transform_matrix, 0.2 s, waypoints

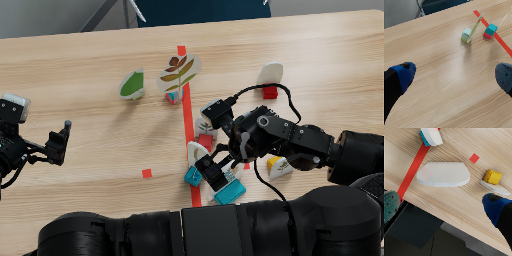R 233 -82 178, 18 11 -98, 53 -85 0, 92. L 342 260 219, 78 -41 -47, -46 -89 0, 92. Camera -154 39 1120, 44 -5 -90, -11 -99 0
right matrix: 0.829 0.530 0.178 0.233 0.519 -0.848 0.111 -0.082 0.209 0.000 -0.978 0.178; gripper: 0.092
left matrix: 0.417 -0.461 0.783 0.342 -0.218 -0.887 -0.406 0.260 0.882 -0.002 -0.470 0.219; gripper: 0.092

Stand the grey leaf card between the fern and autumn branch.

right matrix: 0.825 0.535 0.183 0.234 0.522 -0.845 0.117 -0.079 0.217 -0.001 -0.976 0.170
left matrix: 0.417 -0.462 0.783 0.342 -0.219 -0.887 -0.407 0.260 0.882 -0.002 -0.471 0.219
